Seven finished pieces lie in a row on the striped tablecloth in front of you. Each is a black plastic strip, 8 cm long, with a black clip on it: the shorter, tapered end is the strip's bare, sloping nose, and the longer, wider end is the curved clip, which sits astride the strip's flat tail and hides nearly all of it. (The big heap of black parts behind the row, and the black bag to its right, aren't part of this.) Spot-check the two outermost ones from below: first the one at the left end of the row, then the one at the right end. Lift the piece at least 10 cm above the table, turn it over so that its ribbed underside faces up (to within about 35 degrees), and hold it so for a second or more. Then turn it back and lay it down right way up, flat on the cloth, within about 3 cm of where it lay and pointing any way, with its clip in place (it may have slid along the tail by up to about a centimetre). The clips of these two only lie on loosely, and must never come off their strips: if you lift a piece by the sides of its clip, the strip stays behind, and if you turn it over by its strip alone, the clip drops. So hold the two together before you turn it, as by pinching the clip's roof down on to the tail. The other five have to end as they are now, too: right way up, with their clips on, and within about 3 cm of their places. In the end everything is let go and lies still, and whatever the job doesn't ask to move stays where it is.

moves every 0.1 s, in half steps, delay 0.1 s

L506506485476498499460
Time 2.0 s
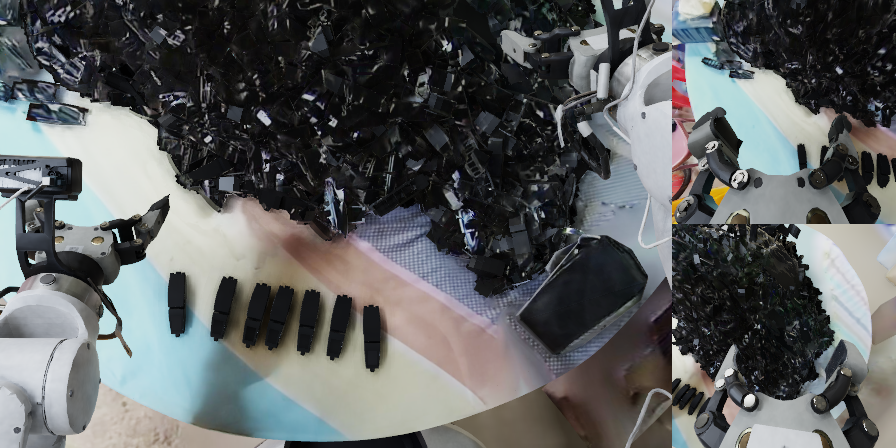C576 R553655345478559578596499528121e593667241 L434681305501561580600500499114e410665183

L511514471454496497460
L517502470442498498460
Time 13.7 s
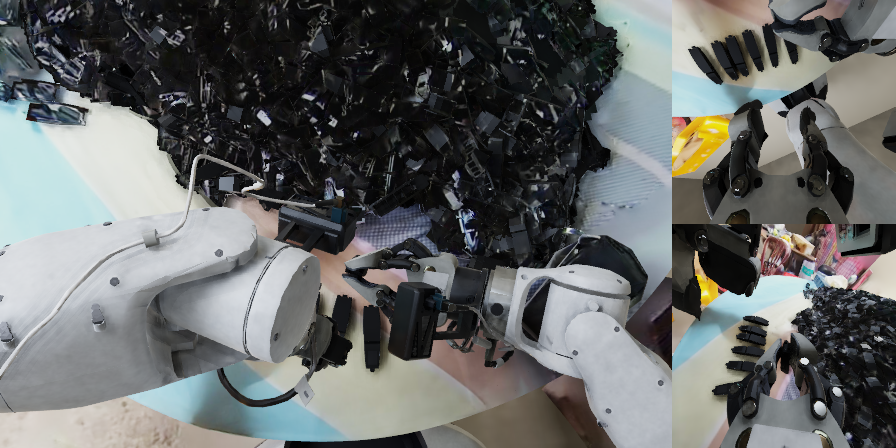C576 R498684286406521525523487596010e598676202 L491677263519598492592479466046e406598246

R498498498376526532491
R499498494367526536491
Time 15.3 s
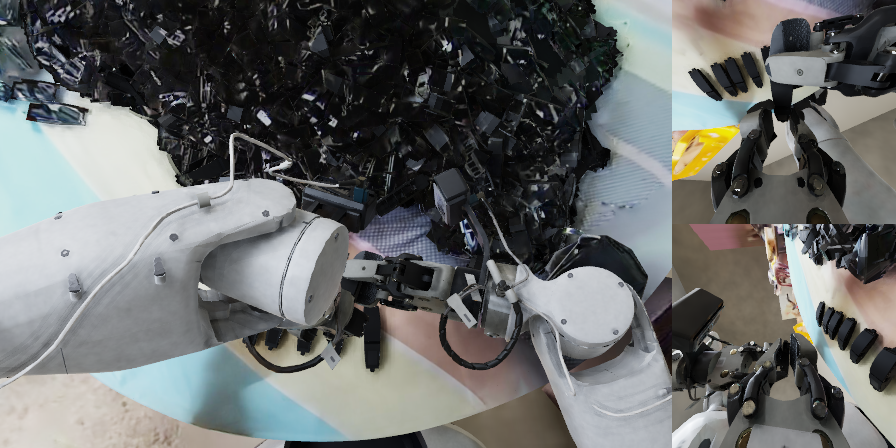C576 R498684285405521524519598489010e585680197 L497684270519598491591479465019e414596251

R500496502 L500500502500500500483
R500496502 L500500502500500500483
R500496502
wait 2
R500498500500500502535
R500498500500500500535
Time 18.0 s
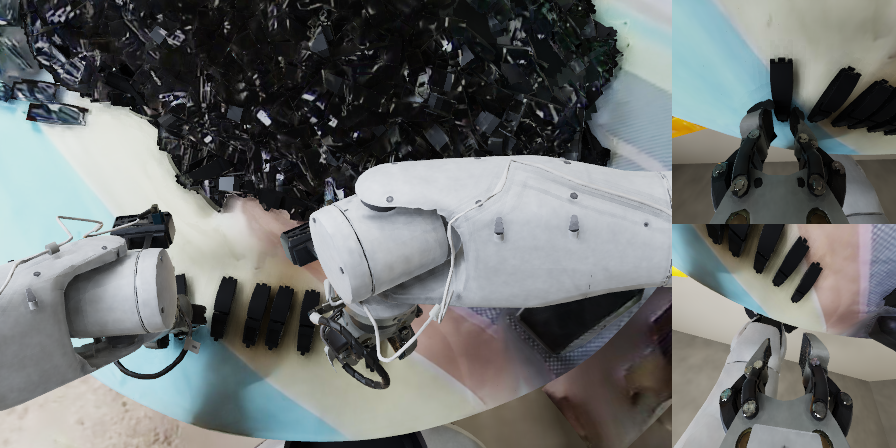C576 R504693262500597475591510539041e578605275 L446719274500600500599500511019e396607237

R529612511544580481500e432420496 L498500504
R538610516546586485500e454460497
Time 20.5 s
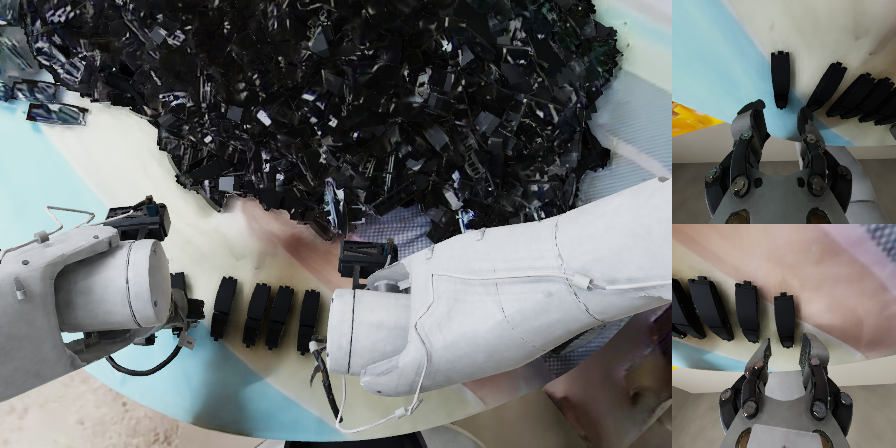C576 R507719263499600500600501493041e562599275 L446707274500600500599500510040e395597236

R500504496500498500460e473478493 L500460500
R504500500502498498460 L500486502
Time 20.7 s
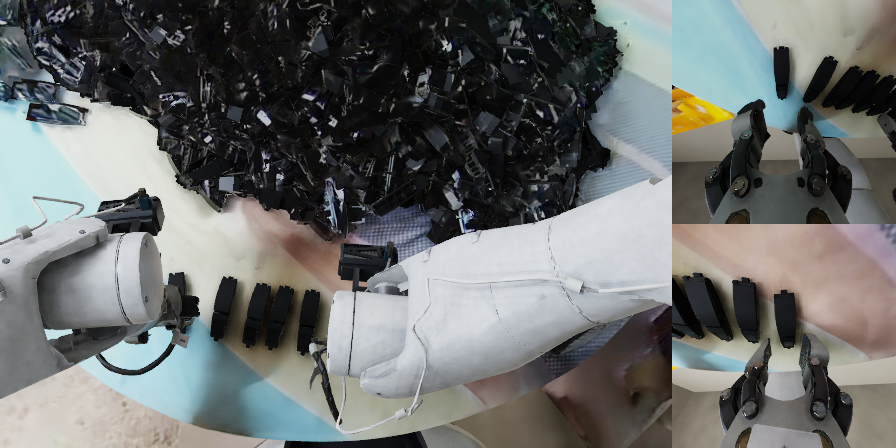C576 R507719263499600500600501494028e561598274 L446704274500600501599500510040e395595235

R502500500500500498473
R500500498500500500483 Le506490505
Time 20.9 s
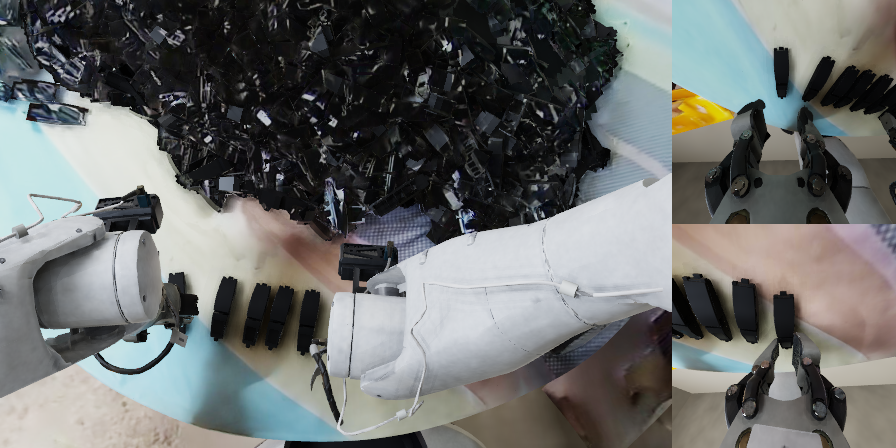C576 R508719263500600500600500494018e560597274 L447704274501600500599499511040e395594235

R498500500500500500483 Le506490505
R500500500500500500483
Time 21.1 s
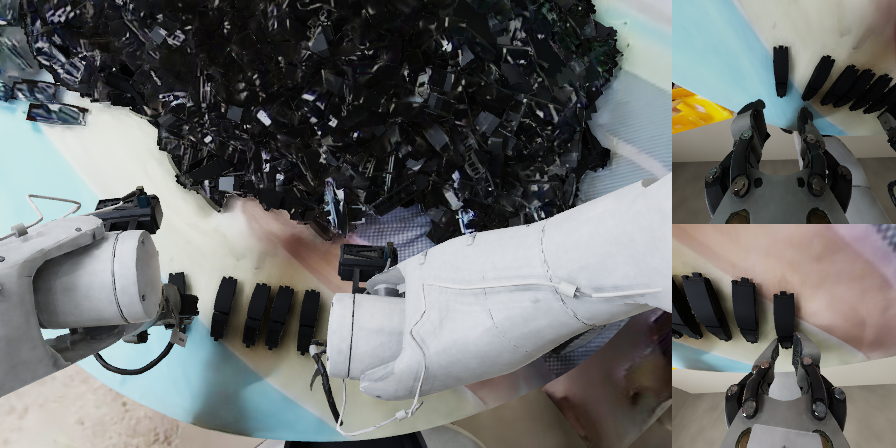C576 R508719263500600500600500494018e559597274 L446703274500600500599500511040e395594235

hold
hold
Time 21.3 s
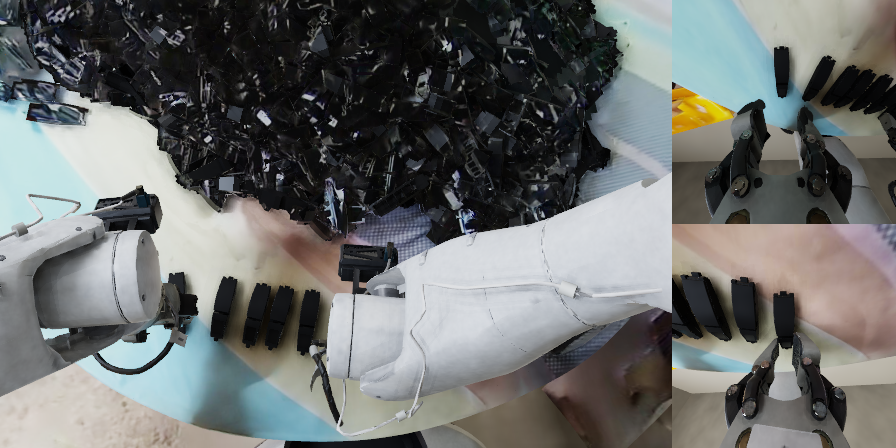C576 R508719263500600500600500494018e560596274 L446703274500600500599500511040e395593235

hold
R500482502 L528484505502498478505
R500466502 L555466510507496456505
R498438502 L573452514511492441500
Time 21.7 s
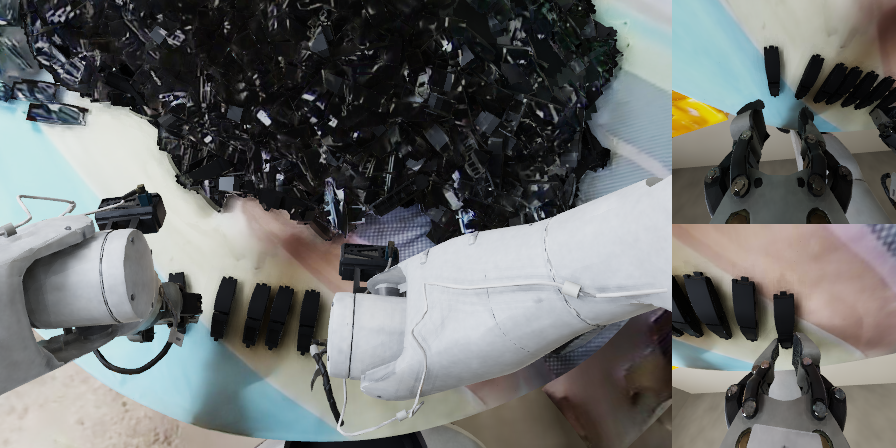C576 R508716263500600500600500494018e561594273 L452700275516599502598484511044e392594231

R498422500e508428479 L585450515511490433500
R495404506500496502490e515412472 L587454516512490431500
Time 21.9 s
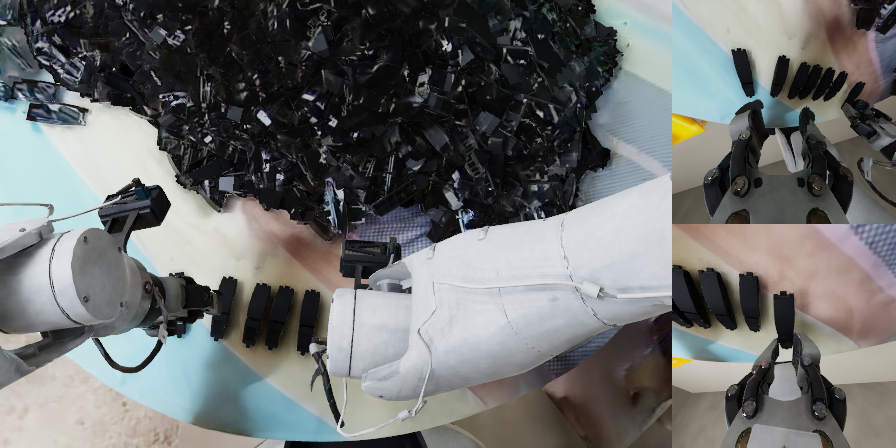C576 R508706262500600499600500494018e562585271 L464693277546589509588454513044e387598224

R499394510502492502490 L585460515510490431500
R500404522501476512490 L583468515509490433500e485560474
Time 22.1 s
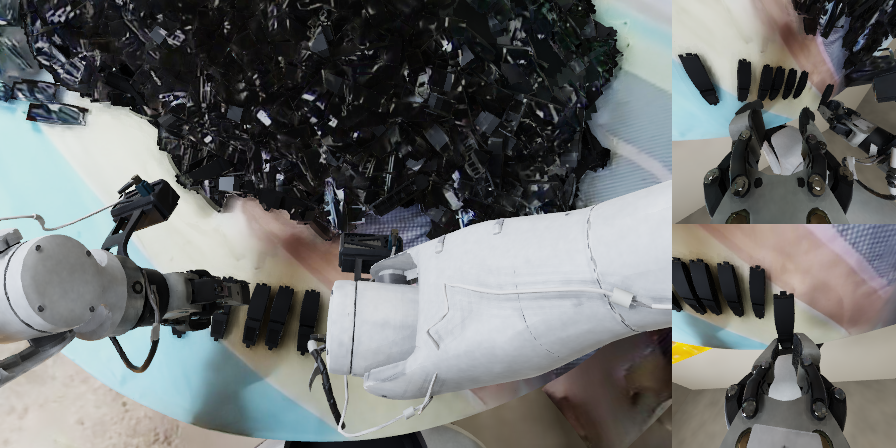C576 R508698263500600499600500496018e565580269 L472690279562578512577437513044e385601222

R503416530498462520490 L581472517509490433500e493568489
R508444533496462522490e557460474 L581476513508490432500
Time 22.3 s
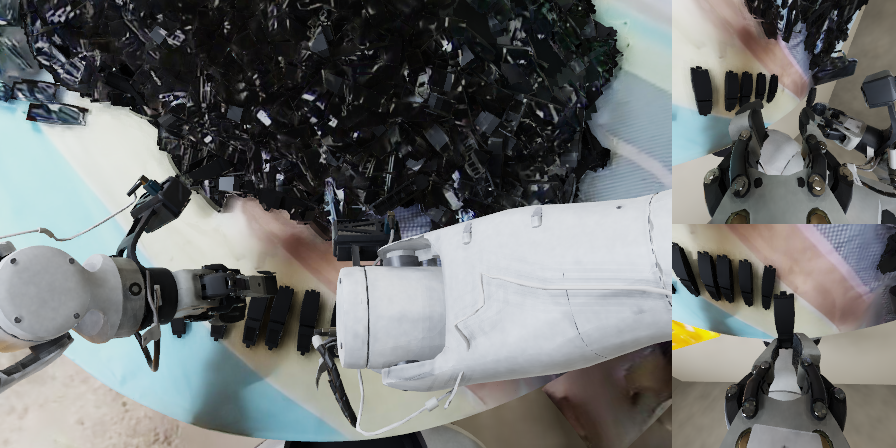C576 R508688266490599496598510515018e573574266 L483685281582554519552416511044e385609221

R506466533496460522490e537468478 L577482511507490434500
R515482530498468514490 L564488507506492448500
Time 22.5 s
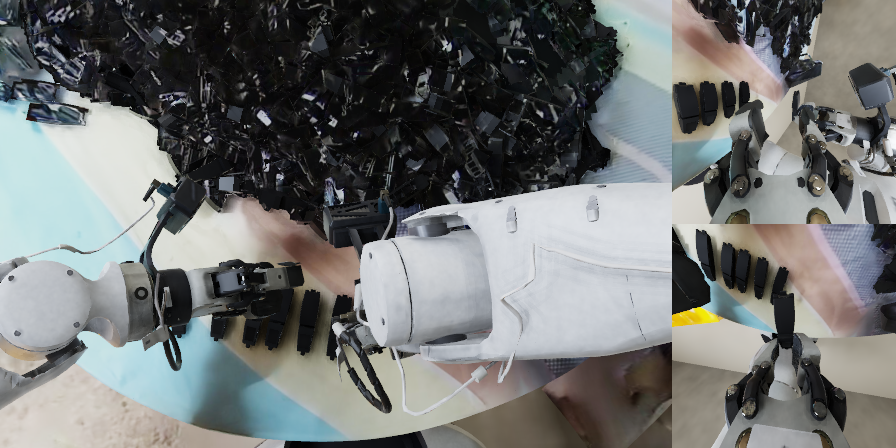C576 R508686269484598493594517529018e578572264 L491682282592533523531406510044e386615223

R509486527499478510490 L550496506504494460500
R504492515499488506490 L526498505502498480500
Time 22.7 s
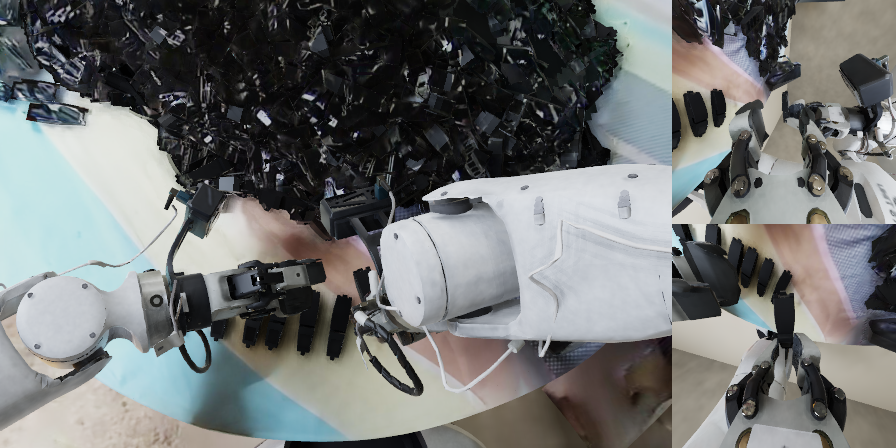C576 R509685270482598491591520535018e579571264 L494681283594522525520402508044e388619224

R501496508 L506506501
hold
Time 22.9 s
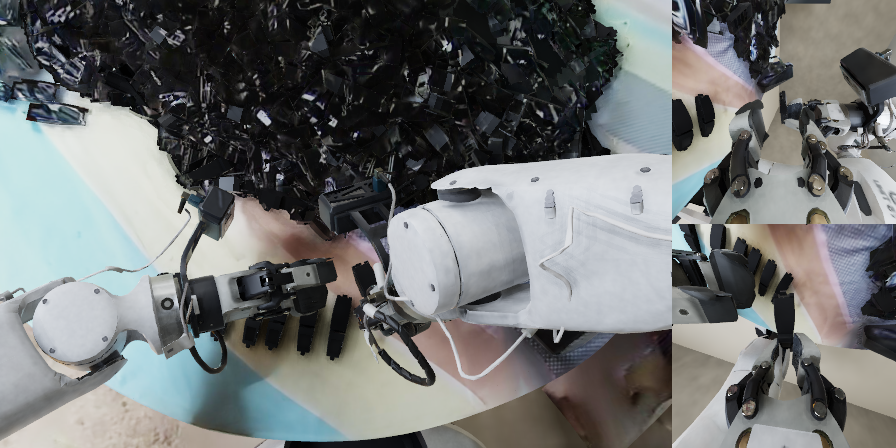C576 R509684271481598491591521536018e580571264 L495682283595520525519402509044e389620225

hold
hold
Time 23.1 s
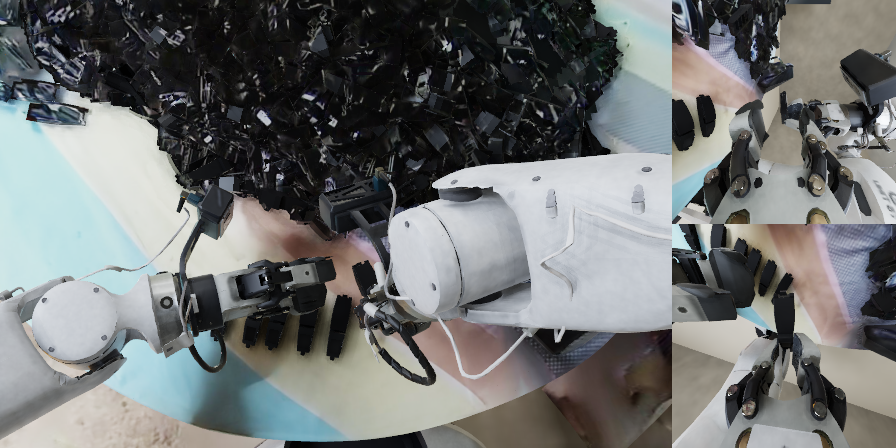C576 R509684271481598491591521536018e580571264 L496682284595521525519402509044e389621226

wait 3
L520502504
L539504508500502500500
L553506512
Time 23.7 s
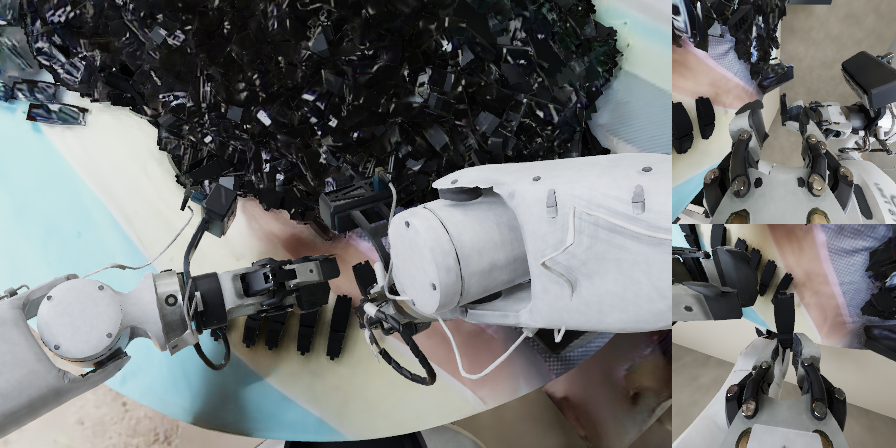C576 R509684271481598491591521536018e580571264 L500682284595521524519402509044e391622228

L555510514500504500500
L543508509
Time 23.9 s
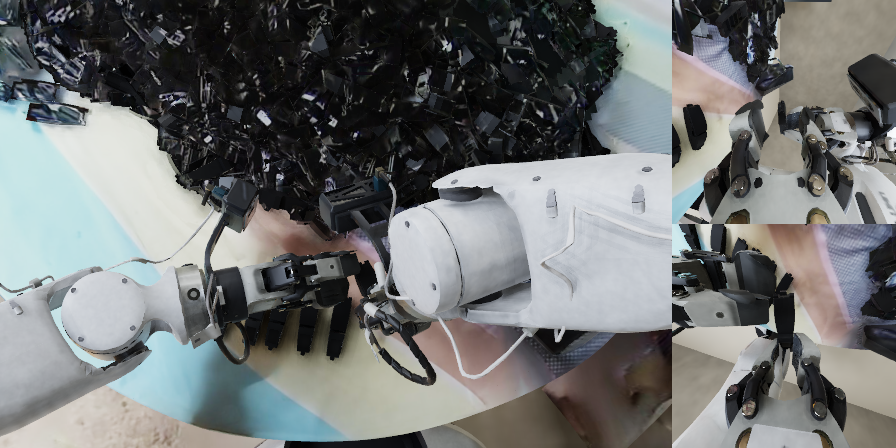C576 R509684271481598491591521536018e580571264 L506683286595521523519402508044e394624232

L527506507
L511504505500498500460e506514501
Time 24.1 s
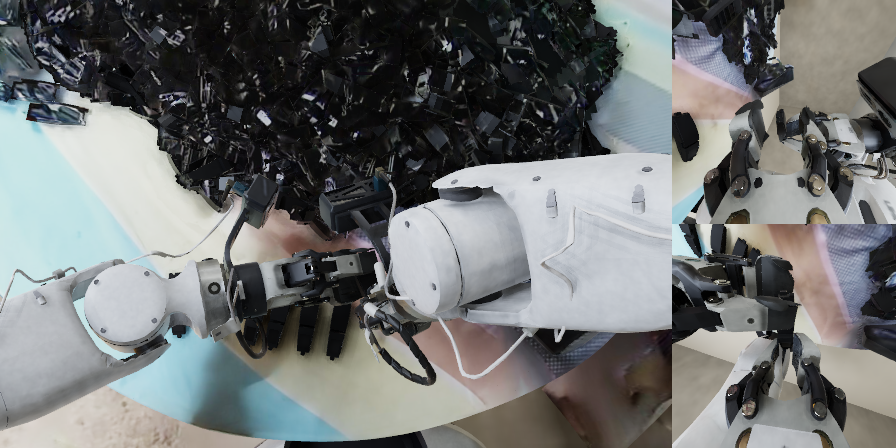C576 R509684271481598491591521536018e580571264 L508683286595521523519402508038e396625233

L504502502500498500460e500510496
L500500500502500498470
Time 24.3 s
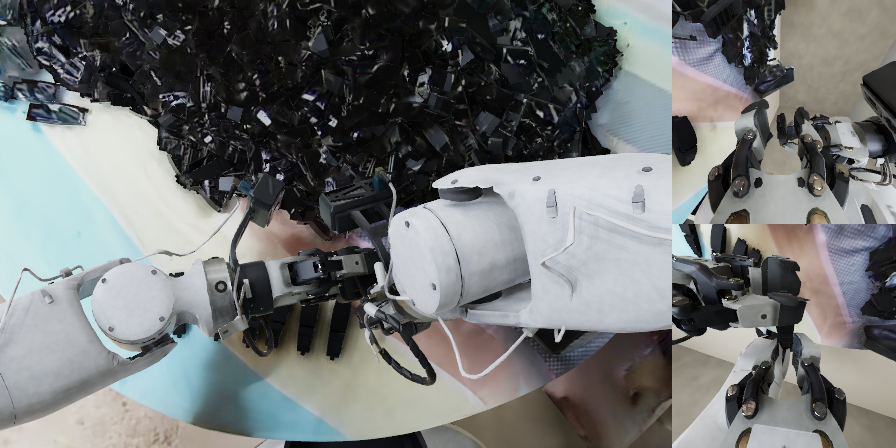C576 R509684271481598491591521536018e580571264 L508684286595521523519402508011e396625233

L500498500502500498490
L500498500500500500491
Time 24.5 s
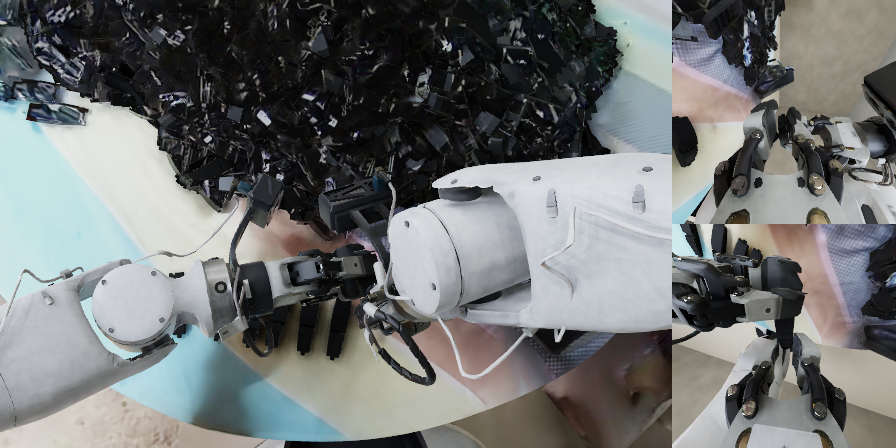C576 R509684271481598491591521536018e580571264 L508684286595520523519402508010e396626233

L500498500500500500491
L500498500500500500491
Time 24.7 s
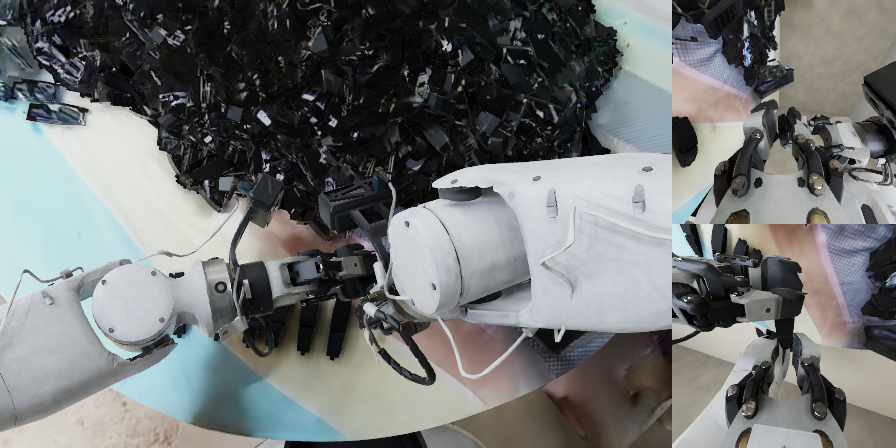C576 R509684271481598491591521536018e580571264 L508684286595520523519402508010e396626233

R502502500500500500529
R502500500500500500529
